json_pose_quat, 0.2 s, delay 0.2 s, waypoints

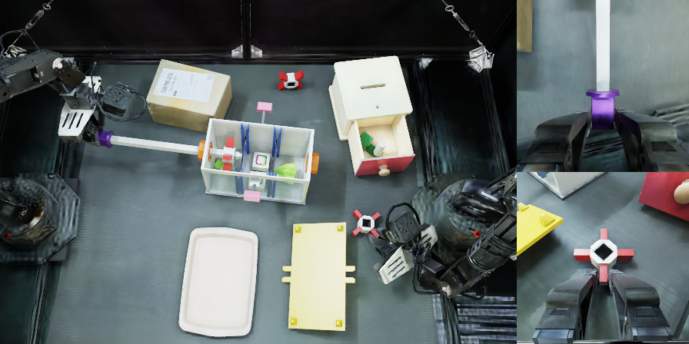R -33 -285 16, 60 47 -64, 61 -79 -1, 11. L 158 317 111, -21 -16 -97, -97 12 19, 24. Camera -308 -24 1066, 37 0 -93, 0 -100 0
{"right": {"position": [-0.033, -0.285, 0.016], "rotation": [0.140, -0.859, -0.292, -0.398], "gripper": 0.011}, "left": {"position": [0.158, 0.317, 0.111], "rotation": [0.130, 0.663, -0.737, -0.010], "gripper": 0.024}}

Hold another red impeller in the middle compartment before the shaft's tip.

{"right": {"rotation": [0.139, -0.858, -0.295, -0.397], "gripper": 0.000}, "left": {"position": [0.158, 0.318, 0.110], "rotation": [0.184, 0.664, -0.721, -0.075], "gripper": 0.000}}
